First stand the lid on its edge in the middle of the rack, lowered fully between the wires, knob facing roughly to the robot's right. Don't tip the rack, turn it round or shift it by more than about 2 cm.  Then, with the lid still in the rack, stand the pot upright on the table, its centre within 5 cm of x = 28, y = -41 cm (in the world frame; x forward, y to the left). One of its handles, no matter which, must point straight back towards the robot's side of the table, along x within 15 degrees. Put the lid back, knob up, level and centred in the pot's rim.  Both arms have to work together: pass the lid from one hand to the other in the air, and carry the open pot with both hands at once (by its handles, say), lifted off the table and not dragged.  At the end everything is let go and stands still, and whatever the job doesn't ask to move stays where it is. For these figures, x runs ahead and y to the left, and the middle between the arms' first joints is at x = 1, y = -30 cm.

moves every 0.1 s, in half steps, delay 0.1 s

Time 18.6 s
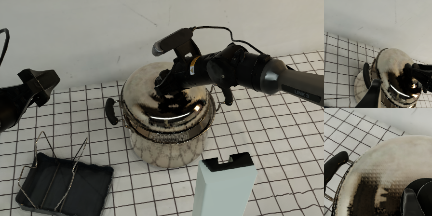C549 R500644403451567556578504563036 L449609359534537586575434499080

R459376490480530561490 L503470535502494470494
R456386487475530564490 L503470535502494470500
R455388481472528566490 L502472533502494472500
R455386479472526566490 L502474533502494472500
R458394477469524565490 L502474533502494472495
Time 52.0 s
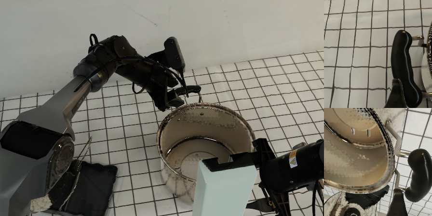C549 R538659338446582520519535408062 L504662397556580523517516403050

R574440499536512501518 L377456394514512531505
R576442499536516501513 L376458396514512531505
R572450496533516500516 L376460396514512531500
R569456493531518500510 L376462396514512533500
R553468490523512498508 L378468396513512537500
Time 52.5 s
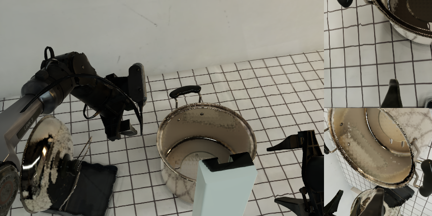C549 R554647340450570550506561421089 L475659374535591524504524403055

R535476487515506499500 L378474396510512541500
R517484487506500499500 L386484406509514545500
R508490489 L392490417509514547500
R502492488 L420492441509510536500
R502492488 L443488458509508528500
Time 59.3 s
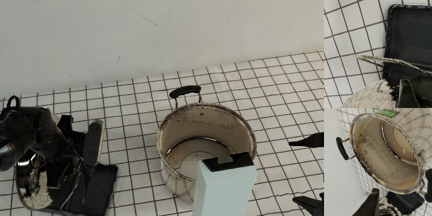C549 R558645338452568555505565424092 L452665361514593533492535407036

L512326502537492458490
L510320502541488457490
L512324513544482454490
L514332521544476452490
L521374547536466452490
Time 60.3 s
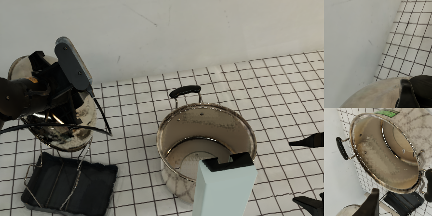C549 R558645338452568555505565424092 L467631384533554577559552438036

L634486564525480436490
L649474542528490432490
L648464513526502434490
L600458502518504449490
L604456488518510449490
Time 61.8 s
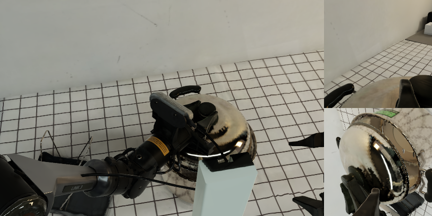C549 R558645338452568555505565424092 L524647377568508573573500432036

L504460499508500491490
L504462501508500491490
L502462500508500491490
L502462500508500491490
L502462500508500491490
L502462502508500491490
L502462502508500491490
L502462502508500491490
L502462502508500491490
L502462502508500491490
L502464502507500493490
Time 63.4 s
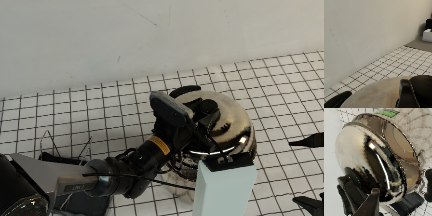C549 R558645338452568555505565424092 L524644377569504572573499431036

L500484500
L500484500
L500486500
L500486500
L500486500
L500488500
L500492500
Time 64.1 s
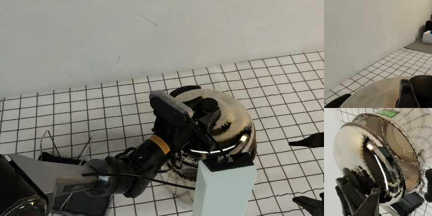C549 R558645338452568555505565424092 L524643377569503573573499431036

L500494500
L500494500
L498496500
L498496500
L500496500
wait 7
L504500501496500507490
L510504502491500513490
L514518501486500518490
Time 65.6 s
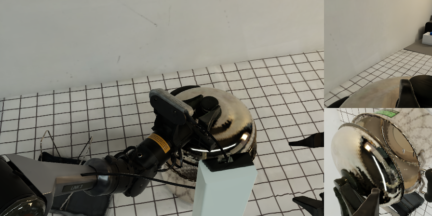C549 R558645338452568555505565424092 L525641377569504572572500431036

L516534501481500523490
L512548500484500517490
L506554501490500510490
L500554498498500502490
L499560496502500498490
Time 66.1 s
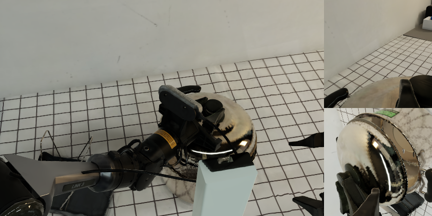C549 R558645338452568555505565424092 L527647378569512572572501431036

L493560493505500495490
L492556490507500493490
L494546491505500495490
L496540491503500496490
L497536493
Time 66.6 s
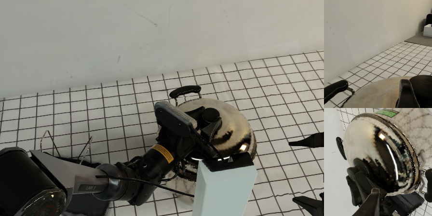C549 R558645338452568555505565424092 L526652377569503573573501431036

L499532494
L499530494495500505527
L499530494495500505527
L499530496495500507523
L499536496492500509500
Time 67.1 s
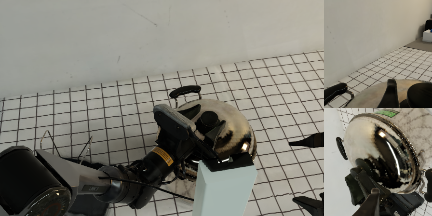C549 R558645338452568555505565424092 L526651377569500573573501431062

L499540496492500509500
L499540496492500509500
L499538496492500509500
L499540496490500510500
L499542496490500510500
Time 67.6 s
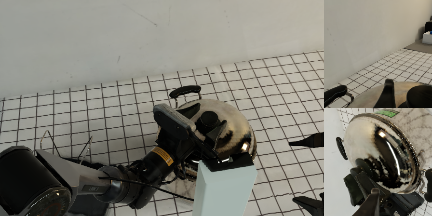C549 R558645338452568555505565424092 L526650377569499573573501431062

L499542496490500510500
L497542495490500510500
L493530493490500510500
L490516490490500510500
L478496477490500510500
L466482465489500512500
L455484450489500512500
L446488442489500512500
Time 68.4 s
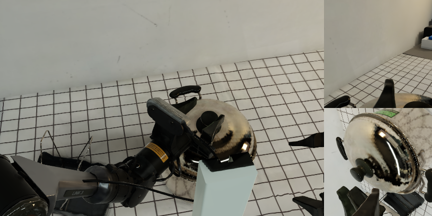C549 R558645338452568555505565424092 L521638371569497572572501431062

L455508452487500512500
L466522467487500514500
L483536482487500514500
L492546490487500512500
L497548495487500512500
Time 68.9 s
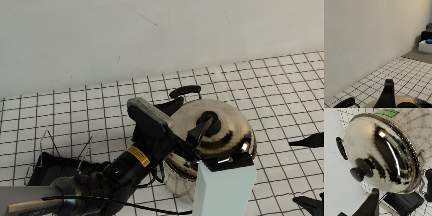C549 R558645338452568555505565424092 L516634366569498572572501431062

L496548497489500512500
L496546497489500512500
L496546497489500512500
L496546497489500512500
L496546497489500512500
L496546497489500512500
L498540498490500510500
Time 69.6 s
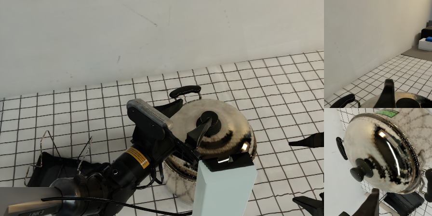C549 R558645338452568555505565424092 L516636365569501572572501431062

L500528500493498507500
L500518502
L502512500
L502512500
L502512500
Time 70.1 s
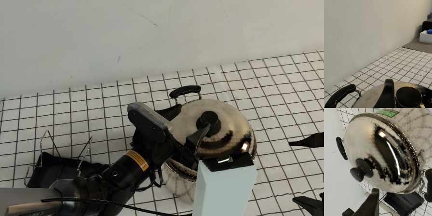C549 R558645338452568555505564424092 L515638365569504572572501431062

L502512500
L502512500
L502512500
L502512500
L502512500
L502510500
L502508500
L500504500
hold
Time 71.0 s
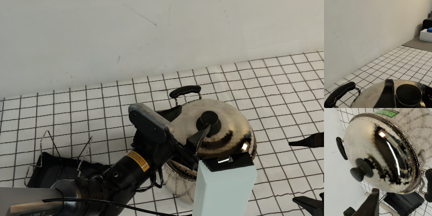C549 R558645338452568555505564424092 L516640365569505573573501431062

hold
L510518510502500498500
L518532520505500497500
L533548539509500494493
L543550551514502491493
L544534554515502489492
L541518549510500490500
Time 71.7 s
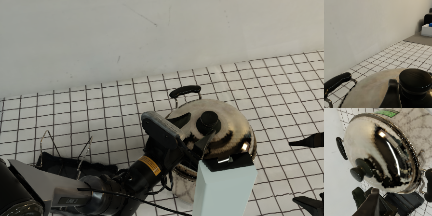C549 R558645338452568555505564424092 L522652372569503572572503431054

L529500537508500491500
L519492526505500493500
L509488516505500495473
L502486511503500495473
L501486506503500495485
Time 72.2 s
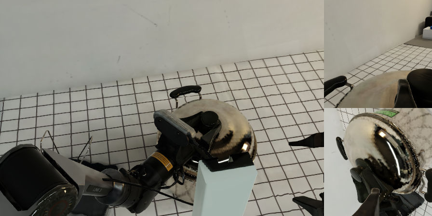C549 R558645338452568555505564424092 L526654376569501573573503431036

L501486506503500495489
L501486506503500495489
L501486506503500495489
L501486506
L501486506
L500486502501500496490
L500488500498500498490
L499490496496500499490
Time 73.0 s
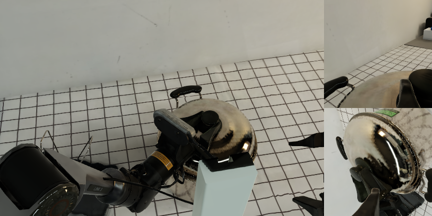C549 R558645338452568555505564424092 L526654377569500573573502431036

L497492493492500500490
L495492493492500500490
L498492491492500498490
L497492493
L497492493
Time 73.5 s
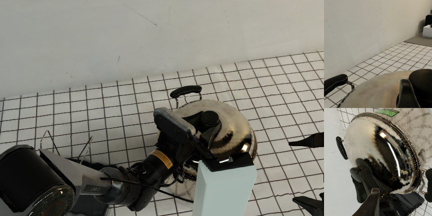C549 R558645338452568555505564424092 L526654376569503572572501431036

L497494493
L497492493
L497492493
L497492493
L497492493
L497492493
L499494496
L500492498
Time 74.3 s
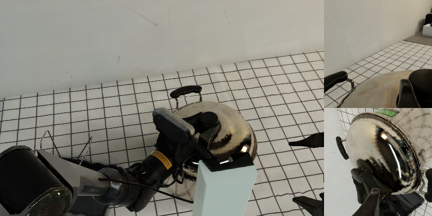C549 R558645338452568555505564424092 L525655376569505572573499431036

L502488500
L502486500
L502486500
L502490500
L504492503507500497490
L504494503507500497490
L505494505507500497490
L505494505507500497490
L503494505506500499490
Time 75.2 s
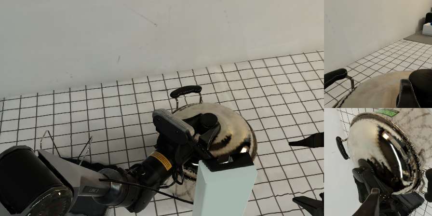C549 R558645338452568555505564424092 L525655376569504573573499431036

L503494505506500499527
L504494503504500499527
L504496503504500499518
L504502503
L504502503
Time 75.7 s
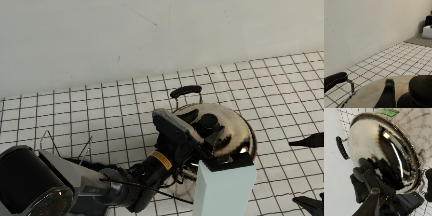C549 R558645338452568555505564424092 L526654376569503573573499431061

L504502503
L504504503
L504504503
L504504503
L504504503
L504504503
L496486497
L490466490
L465438462
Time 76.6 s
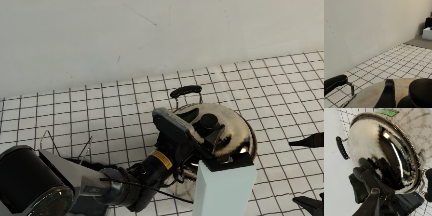C549 R558645338452568555505564424092 L525651376569501573573499431061

L441422439
L441442439
L453464450
L473490472497500505500
L487504485497500505500
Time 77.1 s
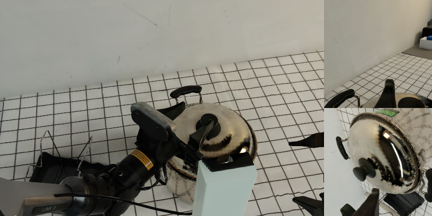C549 R558645338452568555505564424092 L516638366569499573573499431061

L495510493
L497510495
L497510495
L496510497
L496510497
L497510495
L497510495
L496510497
L496510497
L496510497
L496510497
L496510497
L496508497
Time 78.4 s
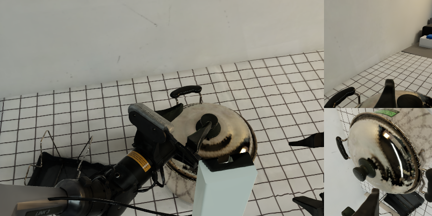C549 R558645338452568555505564424092 L516639366569501573573499431061

L496504497
hold
hold
hold
hold
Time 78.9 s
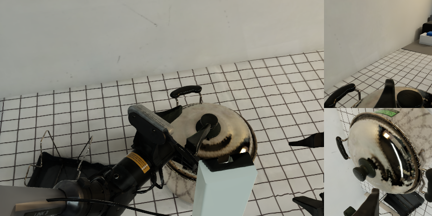C549 R558645338452568555505564424092 L516639365569502573573500431061

hold
hold
hold
hold
hold
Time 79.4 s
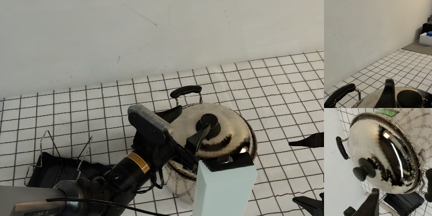C549 R558645338452568555505564424092 L516639365569502573573500431061

done
